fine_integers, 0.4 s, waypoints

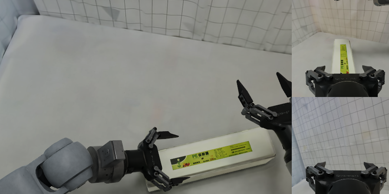R 452 -208 298, 87 49 -7, 46 -85 -26, 102. L 295 -89 132, 34 -80 -49, -92 -40 0, 102. Camera 67 -35 990, 39 7 -92, 18 -98 0
45158,-20831,29811,-19630,-2523,-17171,10180,29495,-8856,13158,19377,-12712,11291,10180

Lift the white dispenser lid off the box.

45170,-20833,29792,-19654,-2519,-17163,10180,29870,-9884,11451,19437,-12964,11059,10180
